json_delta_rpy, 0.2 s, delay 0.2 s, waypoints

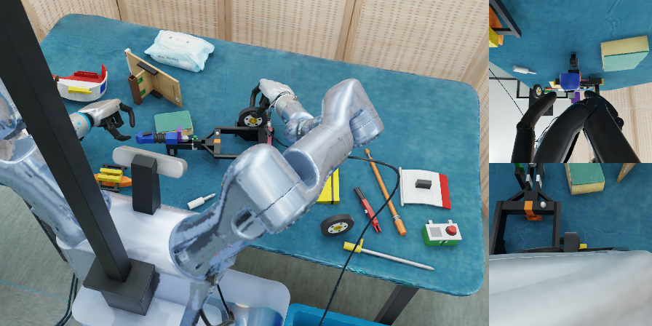R 505 -67 97, -21 68 -70, 95 30 1, 13, tips -5 100 108, -24 111 137, -25 80 84, -39 82 69, -57 80 62. L 352 214 96, 15 -82 -55, 98 18 1, 34, tips 27 92 117, 56 119 141, 46 80 85, 53 84 62, 67 80 48. Camera -353 -277 1058, 57 15 -80, 27 -96 1

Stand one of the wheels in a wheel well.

{"right": {"position": {"x": -0.8, "y": 0.0, "z": -17.0}, "grip": 0.00, "index": {"index_x": 0.0, "index_y": -0.2, "index_z": -0.1}}, "left": {"position": {"x": -0.7, "y": 0.0, "z": -0.5}, "rotation": {"roll": -0.3, "pitch": 0.1, "yaw": 0.5}, "grip": 0.40, "thumb": {"thumb_x": -0.4, "thumb_y": 0.4, "thumb_z": -0.7}, "index": {"index_x": -0.1, "index_y": -1.0, "index_z": -0.3}}}
